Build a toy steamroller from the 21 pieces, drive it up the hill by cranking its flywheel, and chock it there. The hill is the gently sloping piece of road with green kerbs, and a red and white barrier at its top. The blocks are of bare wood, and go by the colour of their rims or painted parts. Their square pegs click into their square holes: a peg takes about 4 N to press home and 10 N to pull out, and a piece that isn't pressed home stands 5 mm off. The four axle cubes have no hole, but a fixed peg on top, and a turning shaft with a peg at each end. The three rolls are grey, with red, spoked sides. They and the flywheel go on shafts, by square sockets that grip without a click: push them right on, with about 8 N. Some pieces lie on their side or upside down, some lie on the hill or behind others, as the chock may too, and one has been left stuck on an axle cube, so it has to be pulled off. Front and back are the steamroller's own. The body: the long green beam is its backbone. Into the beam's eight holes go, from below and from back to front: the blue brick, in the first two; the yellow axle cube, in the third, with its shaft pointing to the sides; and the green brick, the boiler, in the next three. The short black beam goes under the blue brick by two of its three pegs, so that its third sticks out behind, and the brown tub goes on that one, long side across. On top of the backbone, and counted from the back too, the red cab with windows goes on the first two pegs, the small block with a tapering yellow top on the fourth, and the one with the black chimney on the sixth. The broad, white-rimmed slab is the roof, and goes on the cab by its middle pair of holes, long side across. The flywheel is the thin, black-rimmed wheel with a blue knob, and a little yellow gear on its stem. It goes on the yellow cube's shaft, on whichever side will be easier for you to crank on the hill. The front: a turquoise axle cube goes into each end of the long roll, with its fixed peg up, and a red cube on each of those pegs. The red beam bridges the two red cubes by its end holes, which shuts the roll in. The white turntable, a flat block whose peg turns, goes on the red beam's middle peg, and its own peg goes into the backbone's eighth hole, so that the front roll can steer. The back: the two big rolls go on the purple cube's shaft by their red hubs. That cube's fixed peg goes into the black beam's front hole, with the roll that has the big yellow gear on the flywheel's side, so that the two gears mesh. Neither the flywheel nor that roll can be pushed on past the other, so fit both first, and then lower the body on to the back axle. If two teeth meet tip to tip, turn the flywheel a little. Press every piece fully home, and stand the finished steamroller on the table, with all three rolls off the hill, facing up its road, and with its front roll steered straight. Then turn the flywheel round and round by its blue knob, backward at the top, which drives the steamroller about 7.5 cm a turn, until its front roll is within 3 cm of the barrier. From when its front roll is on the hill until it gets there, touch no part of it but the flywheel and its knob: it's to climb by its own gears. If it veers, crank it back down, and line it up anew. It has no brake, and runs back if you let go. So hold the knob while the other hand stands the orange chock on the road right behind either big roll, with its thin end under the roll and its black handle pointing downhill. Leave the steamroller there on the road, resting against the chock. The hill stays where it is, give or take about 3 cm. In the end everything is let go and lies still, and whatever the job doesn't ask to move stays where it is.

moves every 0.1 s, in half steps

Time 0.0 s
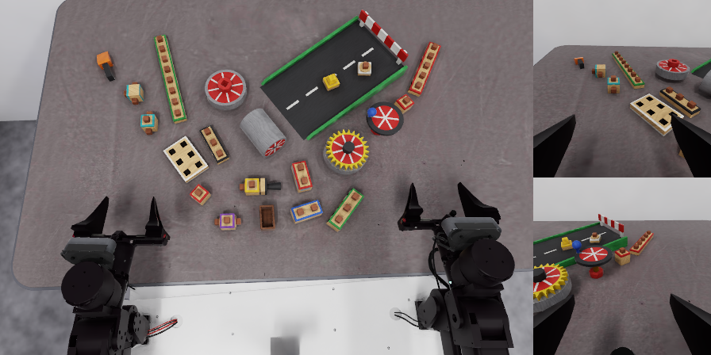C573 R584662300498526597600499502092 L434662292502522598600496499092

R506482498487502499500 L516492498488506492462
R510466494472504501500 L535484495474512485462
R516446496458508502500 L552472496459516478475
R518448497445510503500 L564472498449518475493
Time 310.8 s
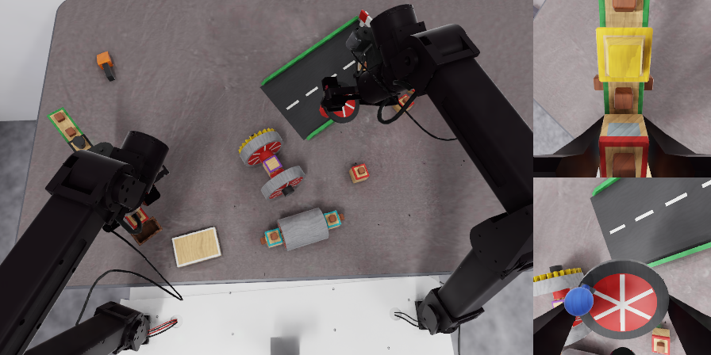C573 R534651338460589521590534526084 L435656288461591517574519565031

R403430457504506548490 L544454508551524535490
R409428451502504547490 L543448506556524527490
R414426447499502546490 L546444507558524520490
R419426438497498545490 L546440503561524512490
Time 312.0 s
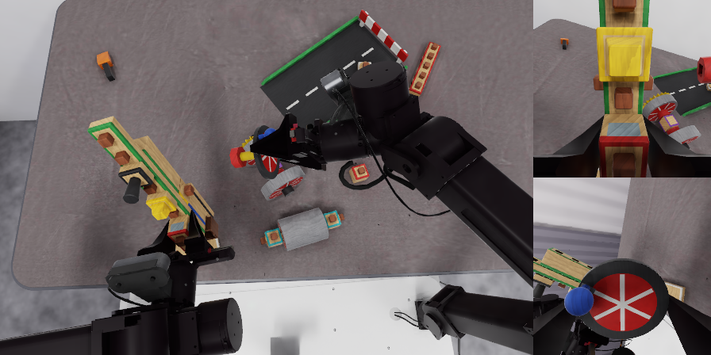C573 R498621298409541500540590519084 L468634278495538592595474516031

R468442410488480529490 L532454498528504489490
R464464439493486520490 L517464504519500494490
R460480465498492512490 L502470506516498498490
R475486486501498508490 L492472507514496498490
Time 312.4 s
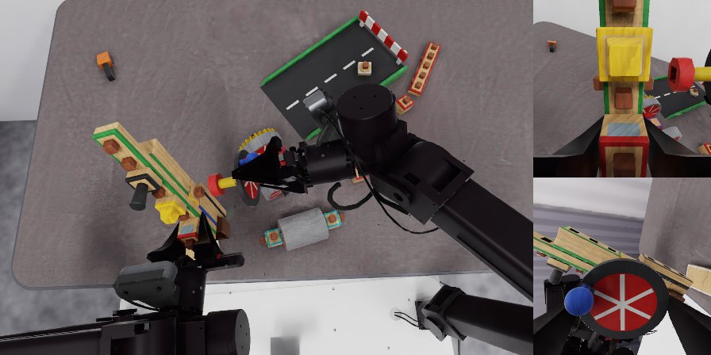C573 R491618288406532490530594516084 L472632278498534594594469513031

R490486496 L492474507513496501490
R499484498 L492474507513496501490
R501484497 L491474506513496501490
R500486496 L493480505511498500490
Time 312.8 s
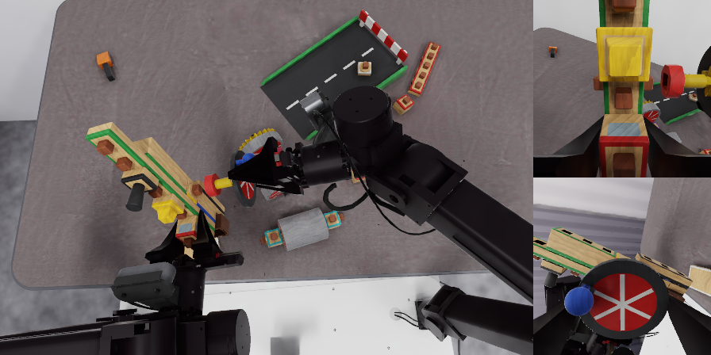C573 R490618288405531491529594516084 L471630278497531595594469513031

R500484496 L495488504506498500490
R500486496 L498496501
R501490497
R501496497
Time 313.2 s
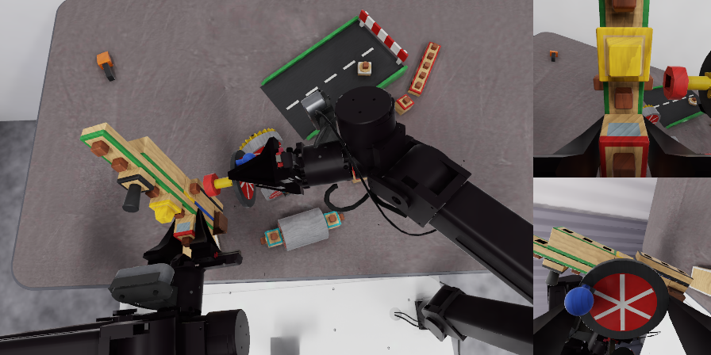C573 R491616288405530491528594517084 L471629279497529596594469513031

R500498500
hold
hold
hold
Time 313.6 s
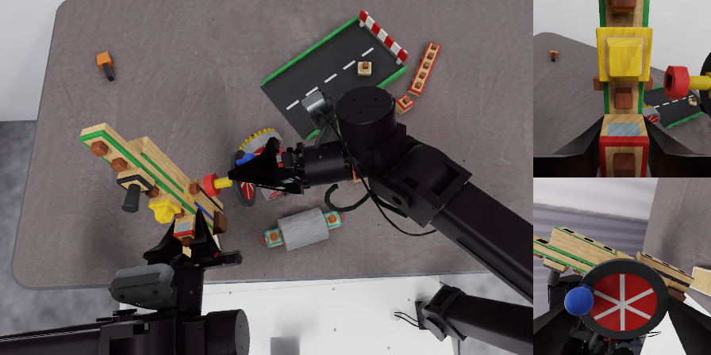C573 R491616288405530491528594517084 L471629279497529596594468513031

R494502500499498498490
R487504501501496497490
R491508499
R491512499
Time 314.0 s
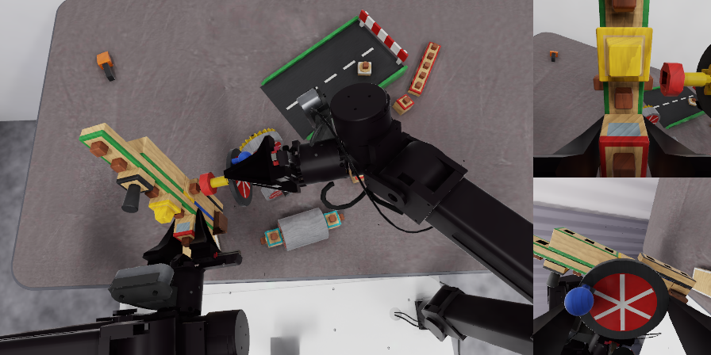C573 R489616288405530490528594518084 L471629279497529596594468513031

R488510498
R489510500501498497490
R493506503
R494506502
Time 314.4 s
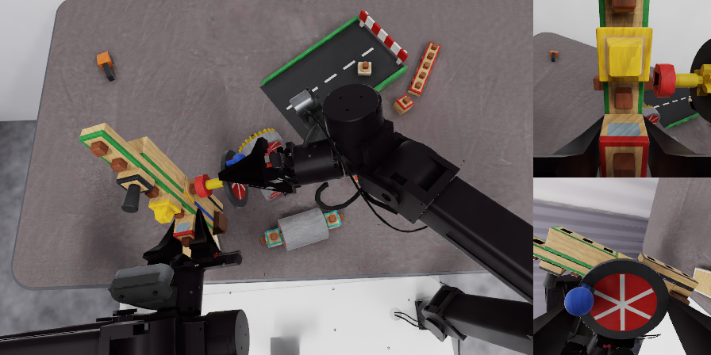C573 R487616288405531489529594519084 L471629279497529596594468513031

R494506500
R494506500
R494506500
R494506500
